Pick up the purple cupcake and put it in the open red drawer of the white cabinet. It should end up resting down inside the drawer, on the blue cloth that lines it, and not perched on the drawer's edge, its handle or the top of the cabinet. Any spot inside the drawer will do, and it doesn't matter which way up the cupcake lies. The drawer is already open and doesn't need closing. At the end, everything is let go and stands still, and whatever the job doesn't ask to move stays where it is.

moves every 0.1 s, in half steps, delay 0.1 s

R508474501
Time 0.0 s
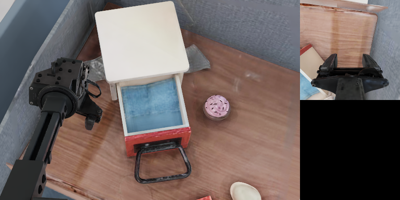C566 R468673319486599500406487532052

R516450498500494496500
R540442505503494494500
R563442510505496493500
R576460507503496492500
R578474507503498492500
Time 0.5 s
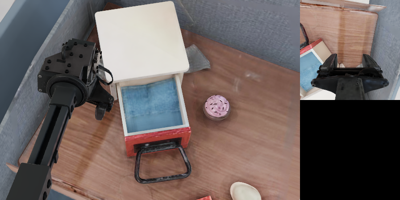C566 R475663320487599498406488532052

R578480507503498494500
R550488502501496494500
R552496502501496494500
R564498504499494494500
R580496505499498494500
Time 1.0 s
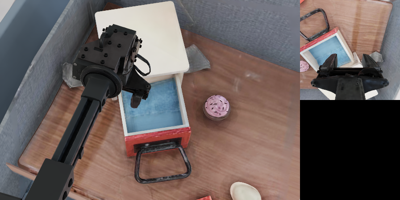C566 R490658323490599502405490531052

R554500500
R550502502
R564504504499494494500
R580506503499496494500
R553504498
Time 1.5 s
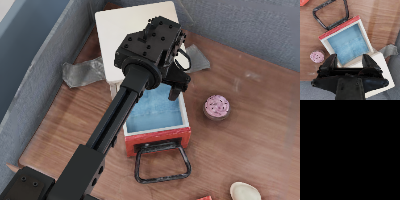C566 R505658325492600502405492530052

R548510500498498496500
R562514503499494494500
R574518505499494494500
R551514498496498496500
R543522497496498496500
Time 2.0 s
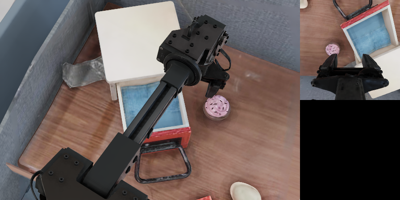C566 R520660327494600503405493530052

R544530501499494494500
R546532501499494494500
R538526499499496494500
R526522501501496494500
R516522500500496496500
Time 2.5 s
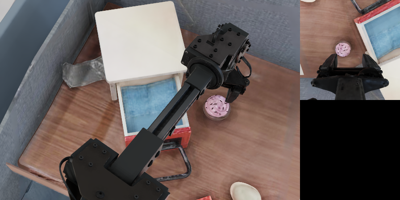C566 R528667328495600502405495530052

R512522497498494496500
R510518497498494496500
R510516497
R508516497500496496500
R508514497500496496500
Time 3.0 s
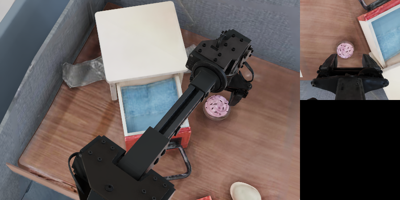C566 R530671329496600502405495530052

R508512497498494496500
R508510497498494496500
R506506497498494496500
R506502497500494496500
R504502496500496496500
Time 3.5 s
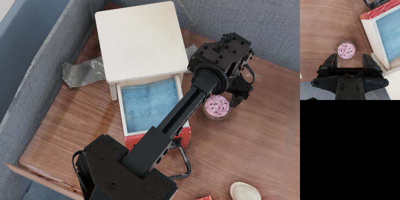C566 R531673329496600502405495530052

R504500496
R504498496
R504498498
hold
hold
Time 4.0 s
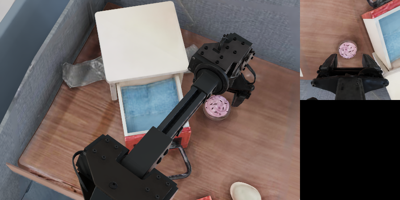C566 R531673329498600503404497529052

hold
R502512500
R504524498
R504532496
R503536494
R500528496
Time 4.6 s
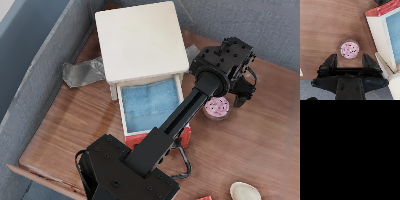C566 R533676329499600505404498529052

R498522496
R498522496
R498522496
R498518498
R498518498
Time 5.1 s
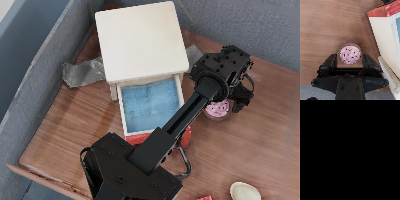C566 R533681329499600504404498529052

R500518498
R498520498
R498514498498500502460
R498508498498500502460
R498506498498500502460
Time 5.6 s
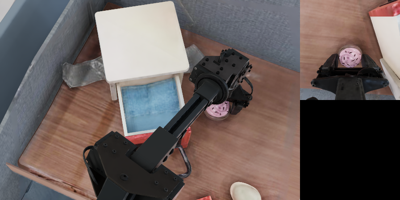C566 R533684329499600504404498529049

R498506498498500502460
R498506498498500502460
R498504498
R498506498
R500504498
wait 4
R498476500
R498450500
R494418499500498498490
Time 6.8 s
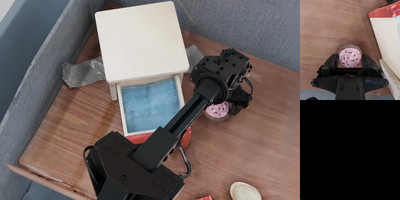C566 R532684328497600501404497529049

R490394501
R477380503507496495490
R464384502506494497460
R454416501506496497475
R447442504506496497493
